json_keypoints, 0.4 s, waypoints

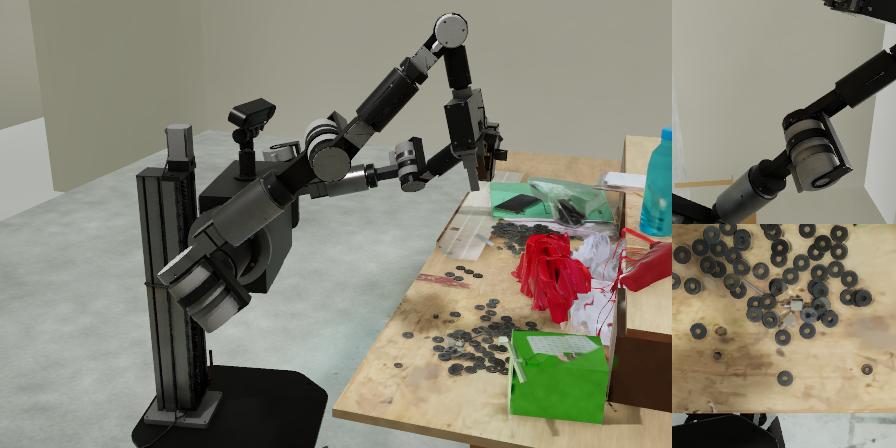R 641 -398 371, 24 -5 -97, -21 -98 -1, 74. L 664 -25 312, -16 -98 10, 3 10 99, 74. Base. Head -18 22. Camera 566 -1862 802, -13 93 -34, 99 14 0
{"right": {"points": [612.5, -392.8, 487.4, 650.7, -352.2, 371.2, 631.3, -444.2, 370.7]}, "left": {"points": [682.8, 92.8, 299.4, 665.1, -20.2, 358.7, 662.4, -29.7, 265.2]}, "base": [0.0, 0.0, 0.000], "head": [-0.311, 0.383]}

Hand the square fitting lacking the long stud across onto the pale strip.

{"right": {"points": [612.2, -392.7, 487.2, 650.5, -352.0, 371.1, 631.1, -444.0, 370.5]}, "left": {"points": [685.6, 68.1, 294.7, 670.3, -46.1, 352.5, 668.8, -54.5, 258.9]}, "base": [0.0, 0.0, -0.002], "head": [-0.310, 0.383]}
